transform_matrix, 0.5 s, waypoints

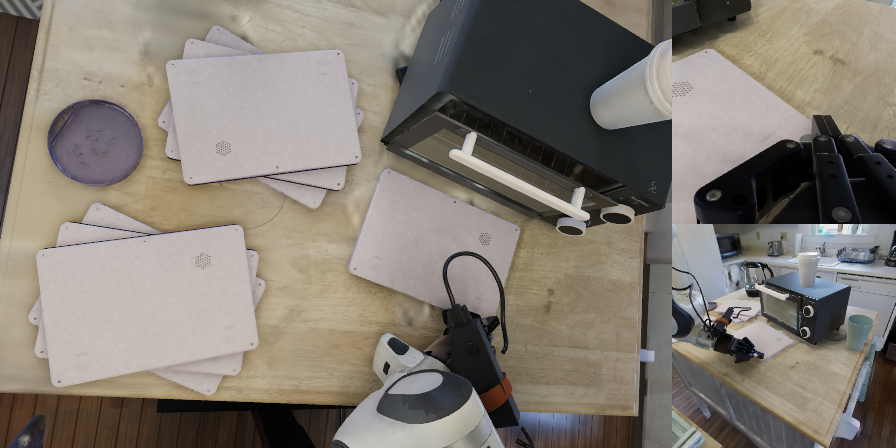R 350 -239 24, 37 -82 -44, -91 -41 0, 2. Camera 454 202 735, 7 -26 -96, -3 -97 26
matrix: 0.183 -0.910 0.372 0.350 -0.405 -0.414 -0.815 -0.239 0.896 -0.001 -0.444 0.024; gripper: 0.002

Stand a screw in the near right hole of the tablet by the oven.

matrix: 0.176 -0.911 0.373 0.350 -0.400 -0.412 -0.819 -0.239 0.899 -0.005 -0.437 0.025; gripper: 0.014
